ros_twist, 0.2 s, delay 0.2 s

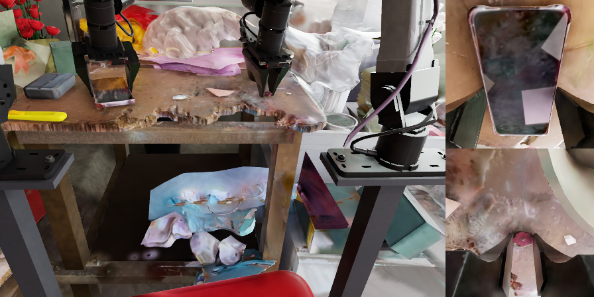R 315 -159 15, 24 8 -97, 34 -94 1, 24. L 314 210 17, 27 11 -96, 34 -94 -1, 81. Camera -407 -2 274, 86 -7 -51, -6 -100 3

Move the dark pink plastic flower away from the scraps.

right_twist: {linear: {x: -0.014, y: -0.013, z: 0.115}, angular: {x: 0.00, y: 0.00, z: 0.00}}
right_gripper: {position: 0.009}
left_twist: {linear: {x: 0.019, y: -0.007, z: 0.126}, angular: {x: -0.02, y: 0.04, z: 0.19}}
left_gripper: {position: 0.066}
